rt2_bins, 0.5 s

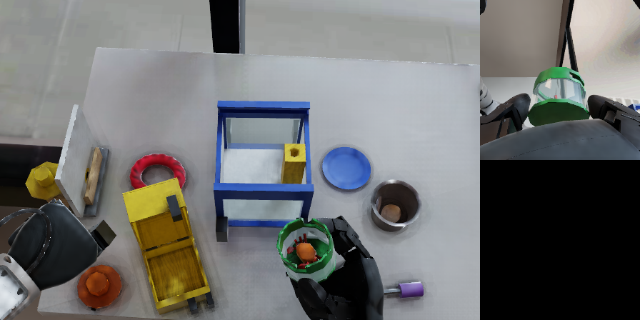R 230 -69 160, 15 61 78, 99 -15 -7, 57, tips -19 51 130, -21 118 124, -50 42 51. L 262 227 71, 43 25 -87, 50 -87 0, 43, tips -3 49 122, 0 103 125, 41 35 57. Camera 6 4 773, 49 1 -87, 1 -100 -1

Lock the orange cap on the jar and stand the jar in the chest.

0 130 127 129 108 136 135 158 128 128 128 128 128 128 128 128 128 116 114 119 128 128 128 132 128 128 128 128 128 128 128 128 128
